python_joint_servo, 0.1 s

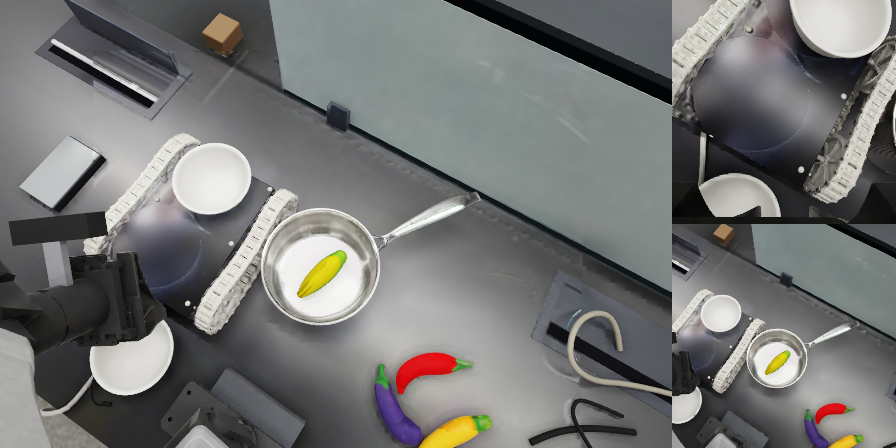R joints 81 73 49 -57 26 42, 77 183 125, 45 6 -89, 55 -80 22, 41. Camera 162 -48 668, 28 16 -95, 54 -84 2
arm.servo_j([1.411, 1.272, 0.848, -0.999, 0.449, 0.729])
arm.gripper.move(0.041)

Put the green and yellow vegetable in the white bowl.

arm.servo_j([1.009, 1.169, 0.804, -0.945, 0.343, 0.538])
arm.gripper.move(0.043)
